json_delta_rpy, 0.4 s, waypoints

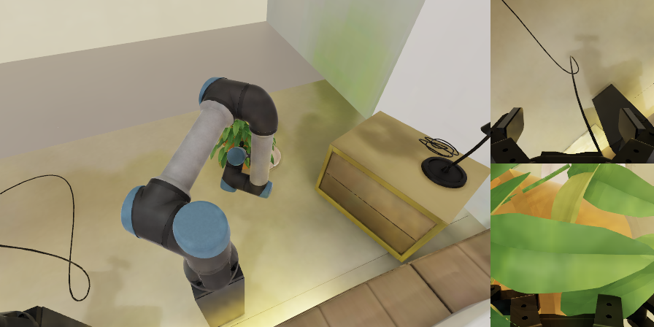R 581 -580 202, 63 -34 -69, -60 35 -72, 35. L 332 250 751, 1 -2 -100, -66 -75 1, 85. Camera -279 -233 1152, 62 -26 -74, -39 -92 0

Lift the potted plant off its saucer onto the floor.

{"right": {"position": {"x": -21.2, "y": 148.5, "z": 2.3}, "rotation": {"roll": -1.0, "pitch": -1.0, "yaw": 11.5}, "grip": 0.00}}
